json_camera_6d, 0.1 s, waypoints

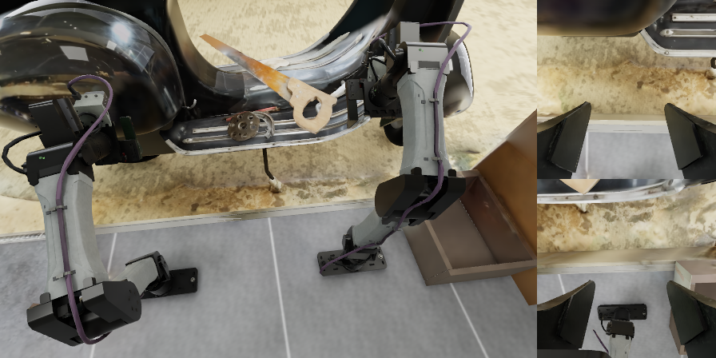R 261 -154 702, -5 9 100, 100 -5 5, 87. L -379 -76 671, -9 -35 93, 99 -10 6, 87. Camera 1023, 0 -55 -83
{"right": {"position": [0.261, -0.154, 0.702], "rotation": [-0.056, -0.995, 0.082, 0.997, -0.052, 0.053], "gripper": 0.087}, "left": {"position": [-0.379, -0.076, 0.671], "rotation": [-0.069, -0.930, -0.360, 0.993, -0.098, 0.063], "gripper": 0.087}}

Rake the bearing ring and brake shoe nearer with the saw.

{"right": {"position": [0.238, -0.174, 0.745], "rotation": [0.171, -0.985, 0.018, 0.983, 0.169, -0.071], "gripper": 0.087}, "left": {"position": [-0.371, -0.055, 0.726], "rotation": [-0.264, -0.859, -0.440, 0.957, -0.291, -0.006], "gripper": 0.087}}
